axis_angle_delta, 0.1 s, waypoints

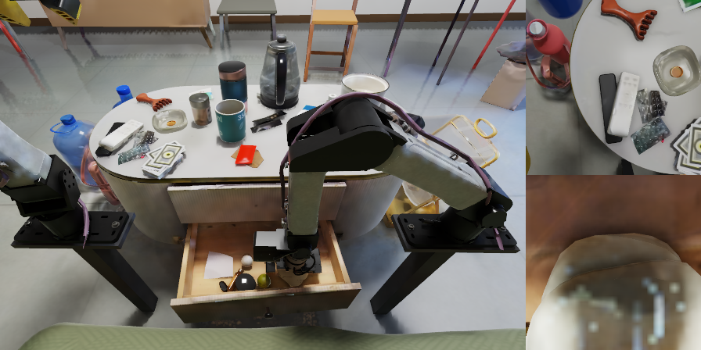R 42 -81 223, 24 -1 -97, 1 -100 1, 90. L 279 421 773, 49 -2 -87, -1 -100 1, 94. Camera -276 -8 900, 71 1 -71, 1 -100 0

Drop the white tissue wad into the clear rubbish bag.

right position: -0.2 0.0 -0.2; rotation: -0.14 0.93 -0.33 0.9; gripper: 7.7
